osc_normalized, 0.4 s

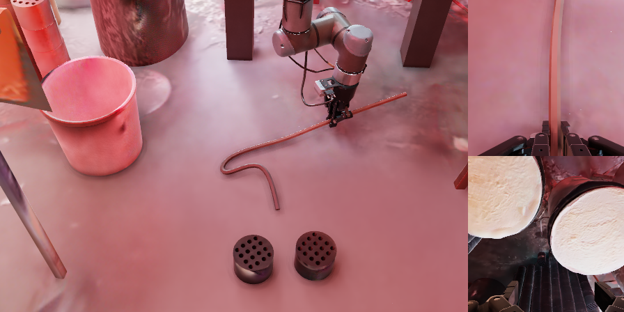R 373 -379 1159, 46 -1 -89, 3 100 0, 88. L -364 -3 48, -2 11 -99, 90 44 3, 15. Camera -1491 173 1205, 64 7 -76, 9 -100 -2

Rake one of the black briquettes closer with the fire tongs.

[0.000, 0.000, 0.000, 0.000, 0.000, 0.000, -1.00, -0.097, 0.105, 0.014, 0.000, -0.009, 0.010, 0.99]
